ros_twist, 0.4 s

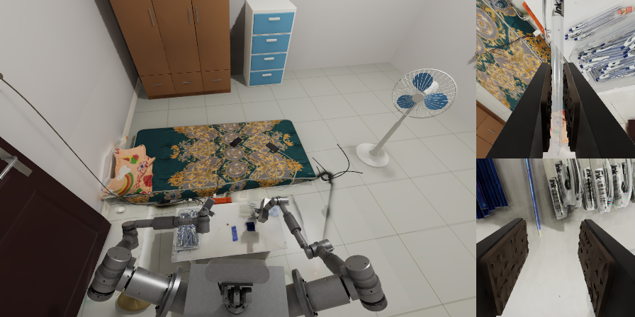R 518 -149 46, 8 23 -97, 98 -19 3, 33. L 439 205 306, 46 12 -88, -80 49 -35, 7. Camera -87 4 1498, 62 1 -79, 3 -100 1

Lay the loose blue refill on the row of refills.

right_twist: {linear: {x: -0.027, y: 0.034, z: 0.000}, angular: {x: 0.04, y: 0.01, z: 0.26}}
right_gripper: {position: 0.032}
left_twist: {linear: {x: 0.000, y: 0.000, z: 0.000}, angular: {x: 0.00, y: 0.00, z: 0.00}}
left_gripper: {position: 0.004}
